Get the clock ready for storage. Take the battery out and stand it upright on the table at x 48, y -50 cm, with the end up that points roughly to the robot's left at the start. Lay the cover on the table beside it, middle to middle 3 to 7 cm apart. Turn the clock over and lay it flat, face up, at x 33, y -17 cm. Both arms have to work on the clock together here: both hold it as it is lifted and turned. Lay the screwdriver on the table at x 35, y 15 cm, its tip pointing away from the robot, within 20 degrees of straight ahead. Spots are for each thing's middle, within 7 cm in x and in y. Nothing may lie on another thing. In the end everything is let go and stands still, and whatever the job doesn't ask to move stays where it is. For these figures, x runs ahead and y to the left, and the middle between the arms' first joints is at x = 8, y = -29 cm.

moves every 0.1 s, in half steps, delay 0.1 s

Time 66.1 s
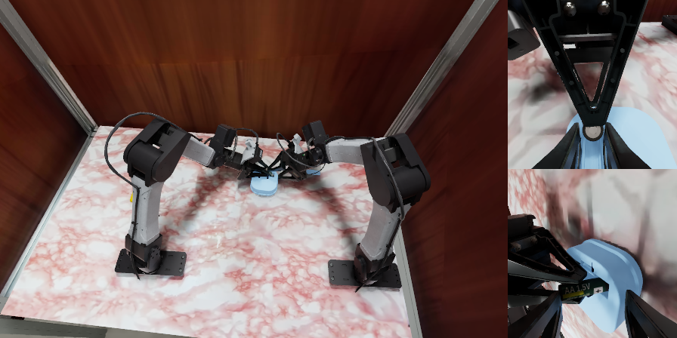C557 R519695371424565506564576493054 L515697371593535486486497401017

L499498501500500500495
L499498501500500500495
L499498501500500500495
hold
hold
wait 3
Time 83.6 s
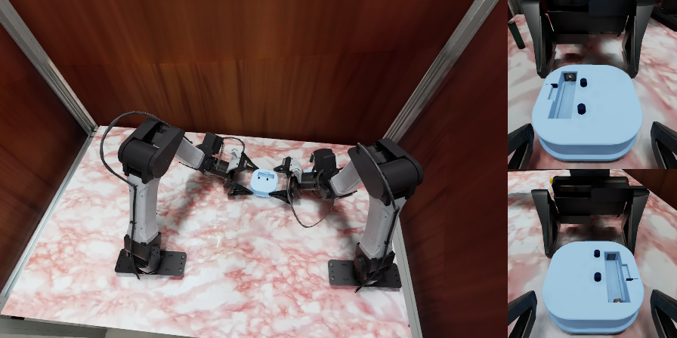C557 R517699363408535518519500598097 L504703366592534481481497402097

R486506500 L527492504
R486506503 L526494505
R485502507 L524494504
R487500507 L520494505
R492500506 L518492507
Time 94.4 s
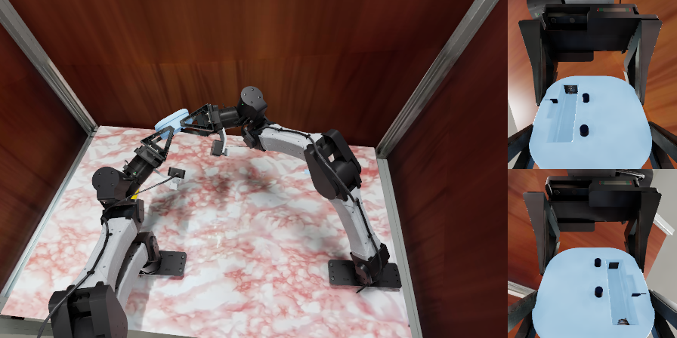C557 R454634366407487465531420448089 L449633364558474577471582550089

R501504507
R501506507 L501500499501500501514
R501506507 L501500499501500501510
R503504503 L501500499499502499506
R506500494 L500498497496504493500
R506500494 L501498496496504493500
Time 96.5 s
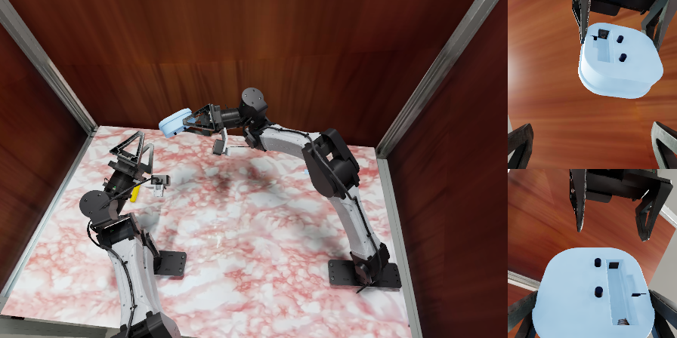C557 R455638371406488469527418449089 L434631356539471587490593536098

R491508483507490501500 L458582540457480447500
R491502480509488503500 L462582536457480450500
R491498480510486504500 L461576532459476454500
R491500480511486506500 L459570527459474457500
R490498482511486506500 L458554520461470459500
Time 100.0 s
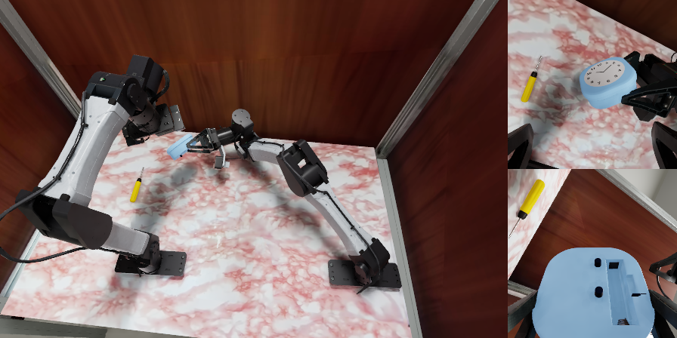C557 R448674379409494458528417452089 L439644369495593536592491537098

R498480490507494504500 L520546514469462483500
R498490490 L513544507470468488500
R497492494 L506534500476478493500
R499494496 L501534499479480496500
R499494499 L499532499480482497500
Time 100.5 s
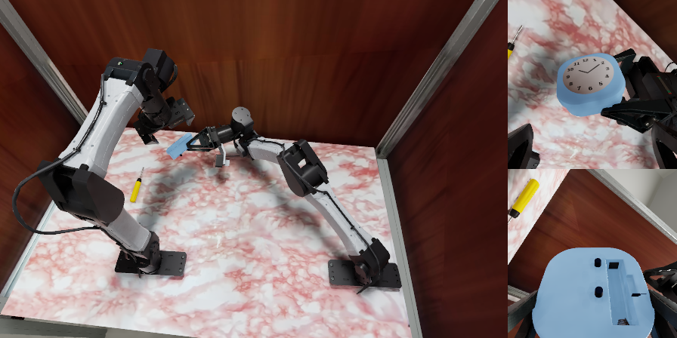C557 R449672378411494455531419450089 L445648373502597524582485555098

R499496499 L499536499479482499500
R500496500 L497538497476482499500
R500496500 L496538499476482499500
R500496500 L496536499477484500500
R500496500 L491532494480490503500
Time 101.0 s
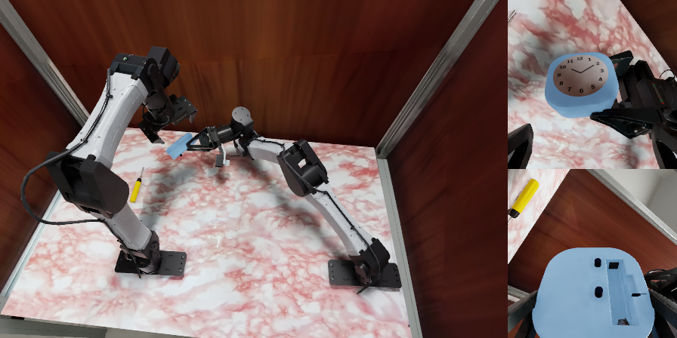C557 R449671378411494455531419450089 L447649376505598520575484564098

R500496500 L490528490484494504500
L487526490486496506500
L486526489486498506500
L487526487486498509500
L487526487486498509500
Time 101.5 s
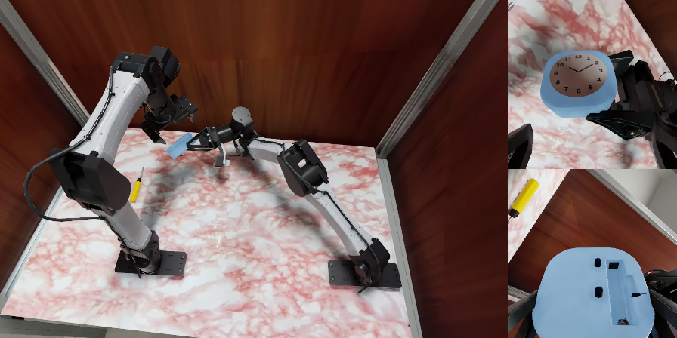C557 R449671378411494455531419450089 L447650376506598518573484566098

L489524492487498507500
L491520494492500506500
L491514494494500506500
L491510494
L494510494
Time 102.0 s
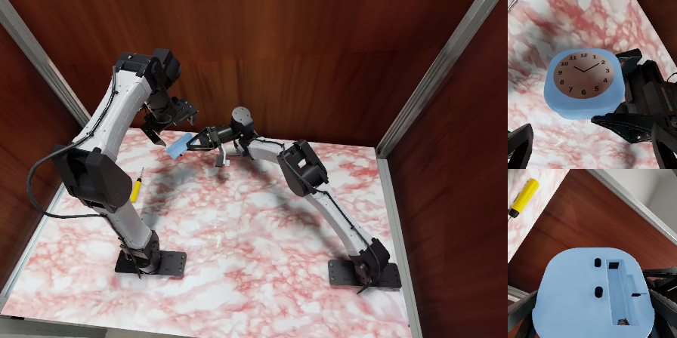C557 R449671378411494455531419450089 L447652376505599513573487567098

L496506496
L497504497
hold
hold
hold
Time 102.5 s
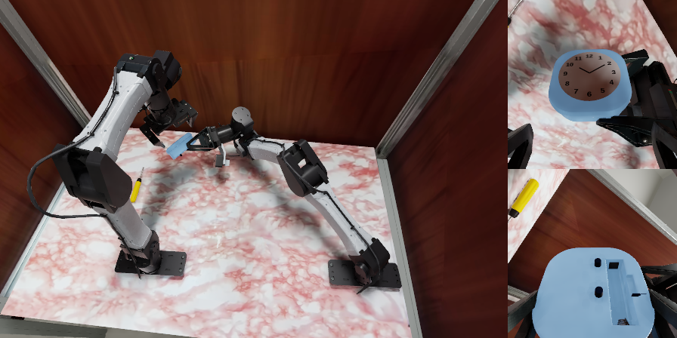C557 R449671378411494455531419450089 L446653375503599512573490568098

hold
L500522500500498500500
L500544503499494501500
L497546506
L496532510
L496522513504496499500
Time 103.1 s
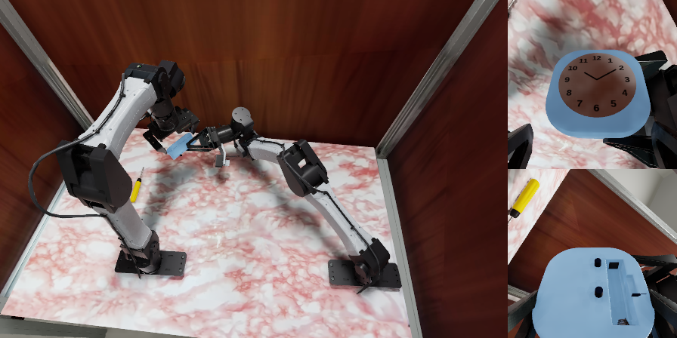C557 R449672378411494455531419450089 L445661375501600508572494569098

L493518516506498497500
R500496500 L494510511507498499500
R500494500 L493512510
R500494500 L494512509
R500494500 L492510509
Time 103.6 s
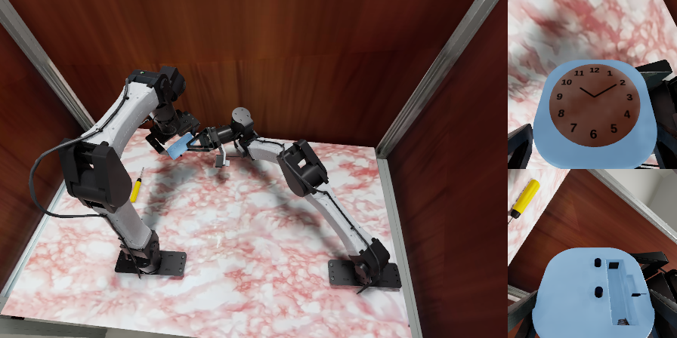C557 R449672378411494455531419450089 L445666377502600509571492570098

R500494500 L492508509
R500494500 L490508510
R500494500 L492508509
R500496500 L492508509
R500496500 L492508509
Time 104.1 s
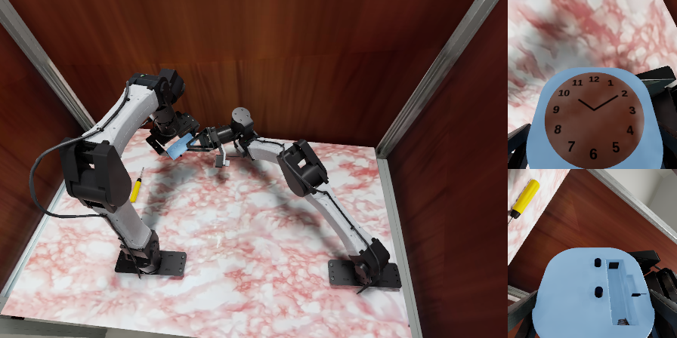C557 R449672378411494455531419450089 L444668378502599510571491570098

R500496500 L493506507
R500496500 L494504506
R500496500 L494502506
R500496500 L494502506
R500496500 L494502506500500500494
L496502504500500500494
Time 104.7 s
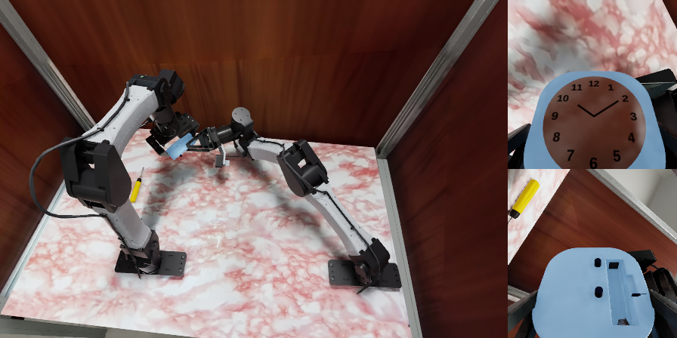C557 R449672378411494455531419450089 L444669378502599511571491569097

L494502503499500501488
L496502501499498501488
L496502501499498501488
L496502501499498501494
L496502501499498501494
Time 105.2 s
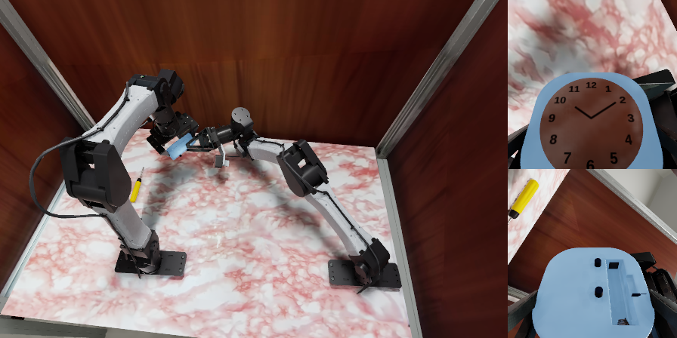C557 R449672378411494455531419450089 L444669378503599511572491569093

L496502501499500501494
L496502501499500501504
L497502503
L497502503
L497500503
L497500503
L497500503
L496500504
R499488496507500507500 L496490499507498507500
R496478493513500513500 L496478496514498514500
R494466489521500521500 L493464487521500524500
R496458487527500527500 L491456480527500529500
R491456486529500528500 L488456477529498531500
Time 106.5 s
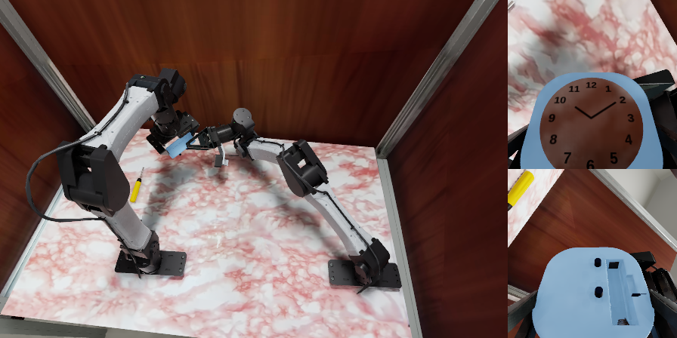C557 R449668377411491455535424445089 L444666378497599517572490569093

R489460486527500527500 L487458479527498532500
R491472492520502522500 L487472485520500525500
R491482494514502517500 L489482489514500520500
R491492497509502511500 L489494492507500515500
R493496499506502508500 L490496493506500511500
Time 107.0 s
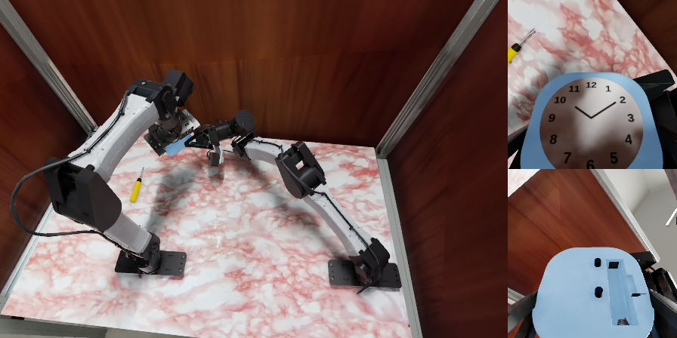C557 R448662375413486453544438436089 L444659375485594530573490568093

R493498499504502507514 L490500493504500510500
R493498499503502506510 L489500494503500508500
R493500499503502506506 L490500493502500510500
R493504501 L493498493501502507500
R493504501 L494498494501502507500
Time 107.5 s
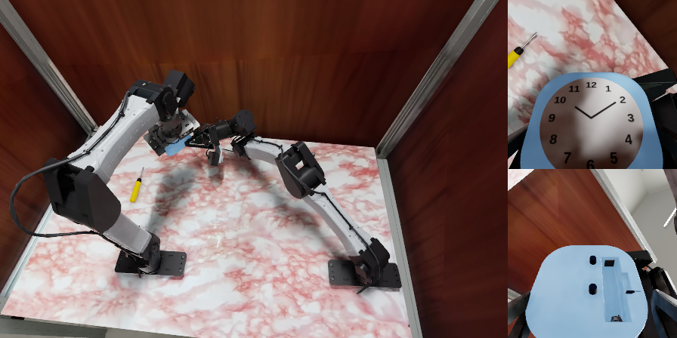C557 R448661375413486453546440435098 L443659375483593532573490568093

R494506500 L494500494
R501508504 L496500493
R510508507 L496500493
R521510515 L496500493
R533512521 L496500493
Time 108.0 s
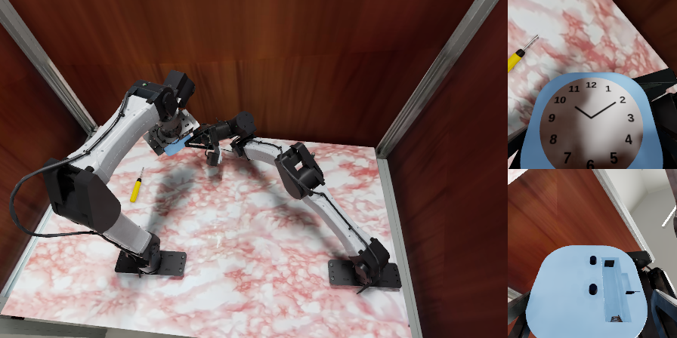C557 R448661375413484453547442434098 L443658375482593532574491567093

R544514526 L496500493
R557516536497498494500 L493500496
R577506542487504485500 L487500496503496506500
R594494547476512476500 L480498497503494508500
R585490542474512475500 L480494500503494508500
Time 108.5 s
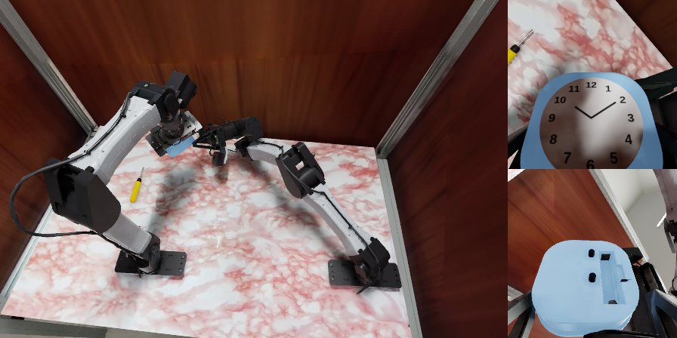C557 R454662377413482454547442434098 L444660374483594531575492566093

R582488513476510476500 L511498494509502506500
R581512489470508473500 L532510484510508507500
R586532478464508468500 L544520478510512510500
R565536485471504475500 L538504484510510504500
R572536481476506479500 L539502483517512505500
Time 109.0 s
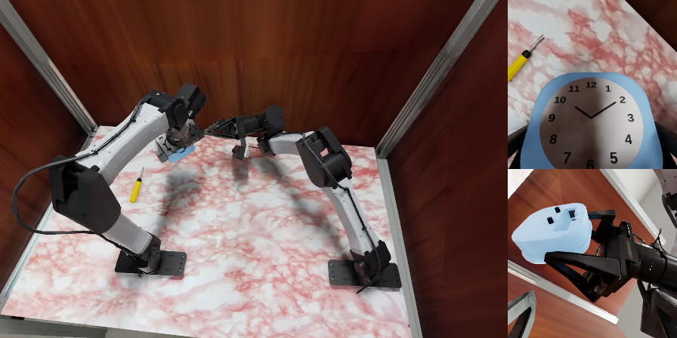C557 R470654379408486464535430438098 L444665372474591531577500564094

R579544468473506476500 L549510478521516507500
R587548454469506475500 L559520468521520513500
R569536467477504480500 L542510477517512508500
R562538465480502483500 L544512478521512507500
R560550461476502482500 L552520478526516508500
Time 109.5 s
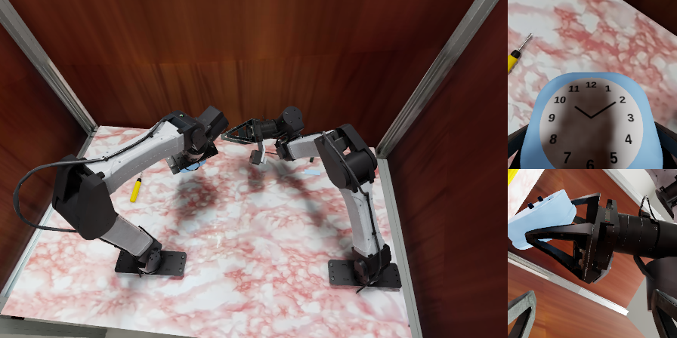C557 R482653374405489471526422442098 L453671368469585541583504555094

R560554458473502482500 L555526473524520510500
R545546471479500485500 L553528471527520510500
R531542480483498486500 L553534474530520510500
R522542486484496487500 L549532475528520508500
R522544486481496487500 L545540477528520508500
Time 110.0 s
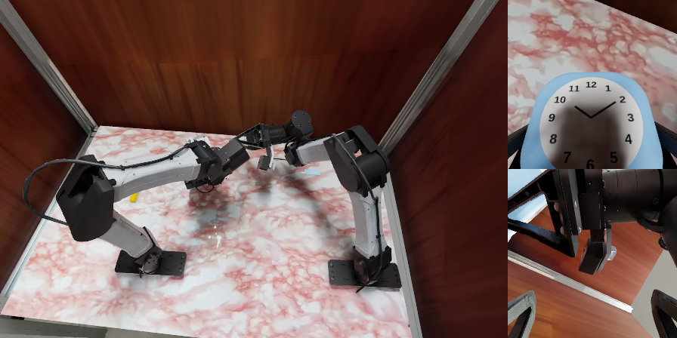C557 R487654370404491474522419445098 L463679363470575559591503542094

R522544486481496487500 L546548478530522510500
R522544486481496487500 L538544478526520511500
R518538487486496489500 L534548480521518510500
R511526489490496493500 L532546484521516504500
R506512491496498496500 L530548484518514504500
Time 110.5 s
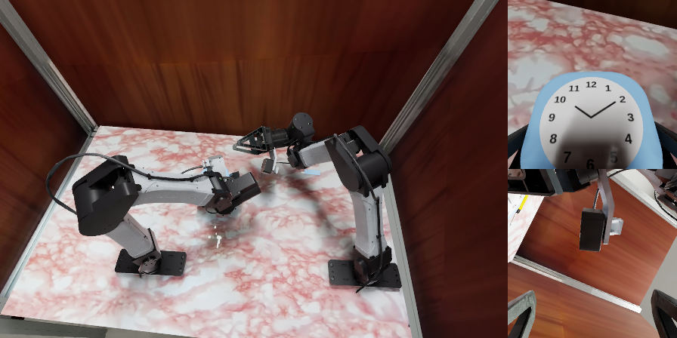C557 R489658369404493474519415450098 L471690359475562575595502530094

R503504494 L517532486511510506500
R501500499 L513526490507506504500
L515524493504504499500
L517528491
L513526490
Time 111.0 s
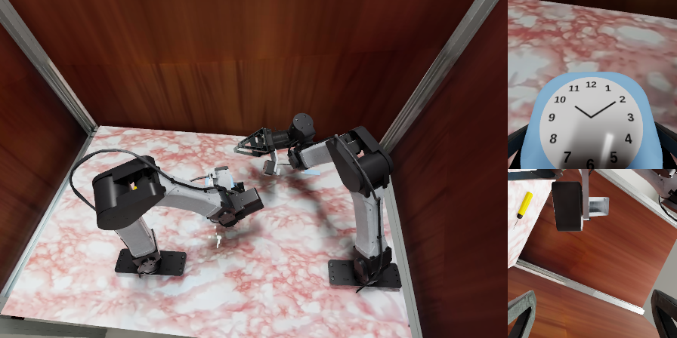C557 R490659368404494473519415451098 L473698358476556579596504526094

L514520491
L514516491
L514516491
L511514491
L511514491
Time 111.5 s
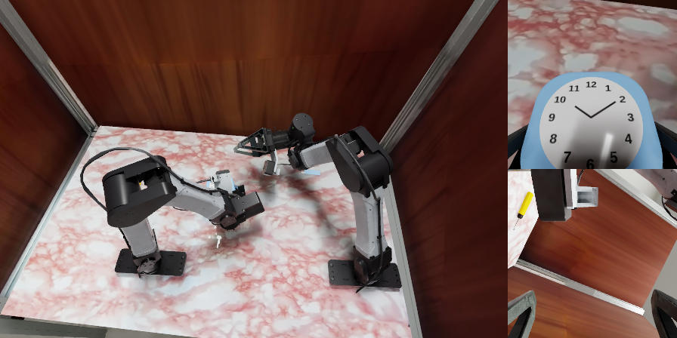C557 R490659368404494473518415451098 L474702358476556579596504526094

L511512491
L513510493
L513508493
L511506491
L511506491
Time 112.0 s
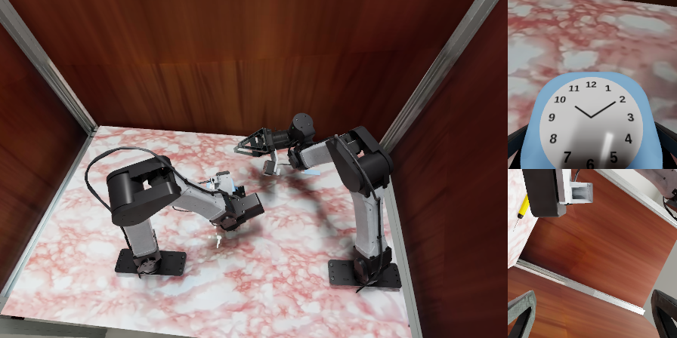C557 R490659368404495473518415451098 L474704358476556580596503526094

L511506491
L513506490
L510506493
L506504494
L504504496
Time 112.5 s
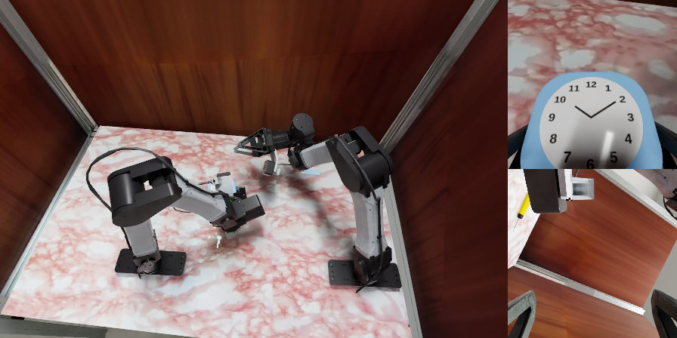C557 R490659368404495473518415451098 L475704357478555580597503525094

L503504494
L503504497
L500504497
L500504497
L500504497
L501504499
L501504499
L500504497
L500504497
L501504499
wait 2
L501502499500500500514
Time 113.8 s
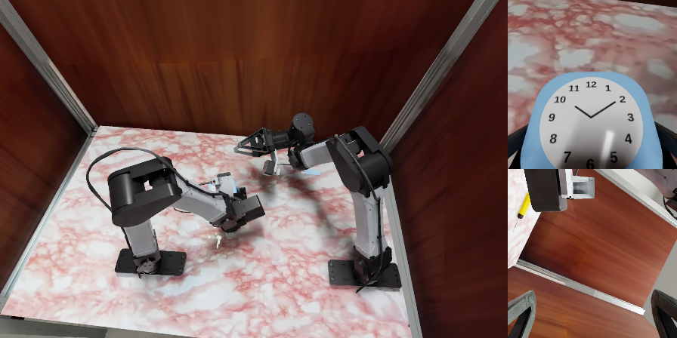C557 R490659368404495473518415451098 L475704357478555580597502525094

L500502500500500500505
hold
L499492504
L497490506507498501500
L497490506507498501500
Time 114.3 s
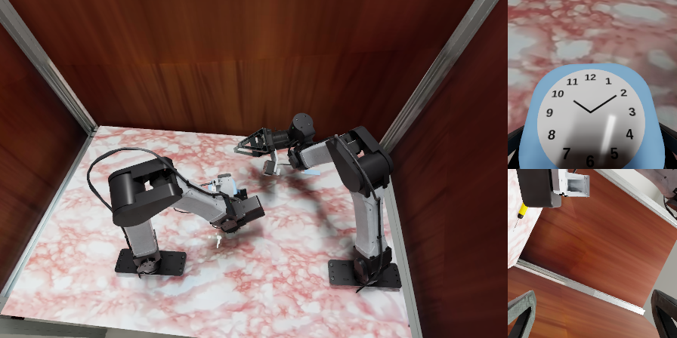C557 R490659368404495473518415451098 L475705356479559578597503524097

L497490506507498501500
L499490504507500501500
L499494504
L500496503
hold
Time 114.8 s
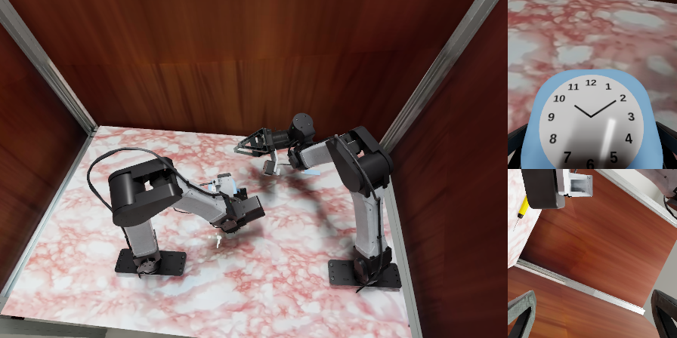C557 R490659368404494473518415451098 L475704357479556580597502525097

hold
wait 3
L501494496
L503486491
L505468483
L511452477
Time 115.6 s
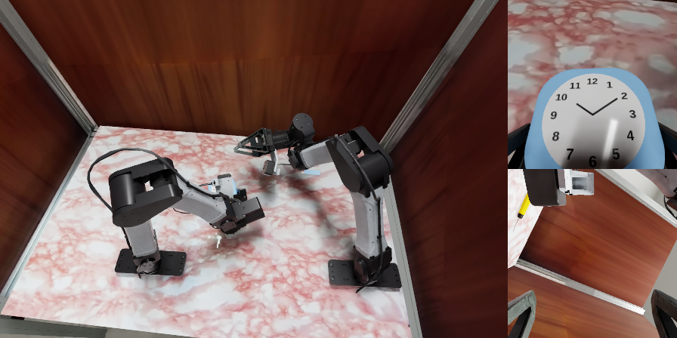C557 R490659368404494474518415451098 L474704355477556580597506523097

L527424473503496486500
L541406473507494479500
L544402470508494474500
L541408470508494472500
L532434481507492473500
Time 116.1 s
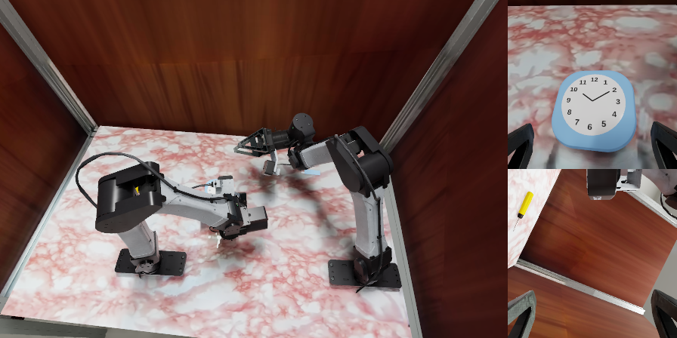C557 R490659368404494474518415451098 L474693348475556579597514521097

L527458495507492473500
L520474503504494479500
L517476503503496483500
L516476501503496486500
L516476501503498486500
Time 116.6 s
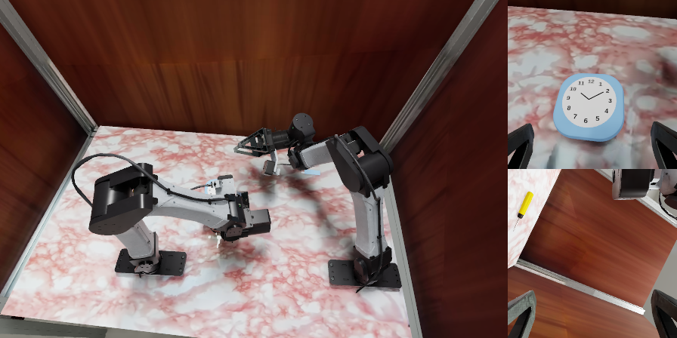C557 R490659368404494474518415451098 L476689346476555580597508524097

L513480501501498487500
L507488501501500493500
L504494501
hold
hold
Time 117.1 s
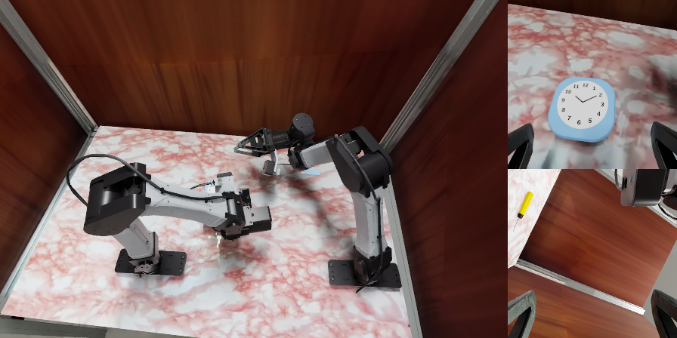C557 R490659368404494474518415451098 L478686346479556580597502525097

hold
hold
hold
hold
hold
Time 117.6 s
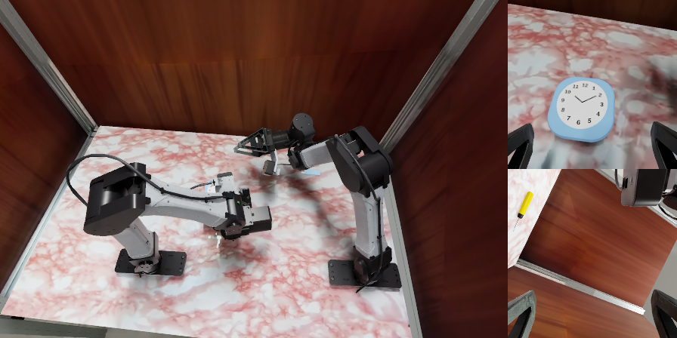C557 R490659368404494474518415451098 L478686346479556580597502525097

hold
hold
hold
hold
hold
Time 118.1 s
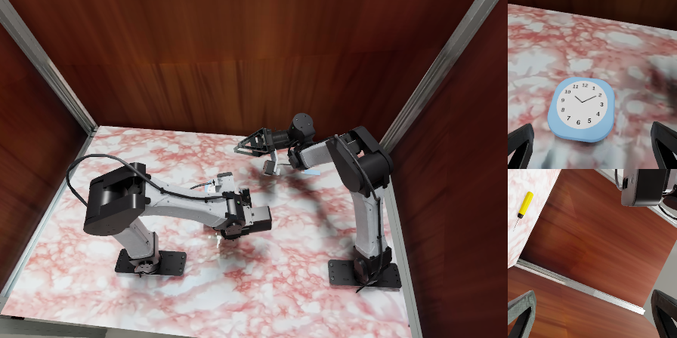C557 R490659368404494474518415451098 L478686346479556580597502525097

done
